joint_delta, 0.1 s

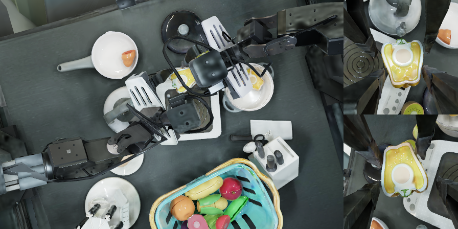R joints -7 7 23 67 31 -56, -54 30 150, -41 67 -62, 89 16 -42, 60. L joints -14 -12 35 24 27 -48, -64 65 161, 1 -66 -75, -96 -21 17, 40. Camera 17 -2 788, -2 1 -100, 29 96 0

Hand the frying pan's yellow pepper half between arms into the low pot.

R494487508495507504500 L499476503483522520484
